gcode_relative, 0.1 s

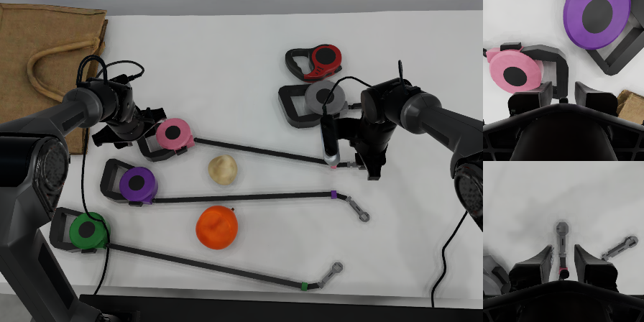R 361 -150 44, -2 -1 -100, -100 -3 2, 29. L 391 316 62, 17 11 -98, -45 89 3, 32. Camera 10 15 864, 38 9 -92, 5 -100 -7

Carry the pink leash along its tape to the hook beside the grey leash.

T1 G91 G1 X0.0 Y0.0 Z0.0 A0.0 B0.0 C0.0 S30.1
T2 G91 G1 X0.0 Y0.0 Z0.0 A0.0 B0.0 C0.0 S30.7
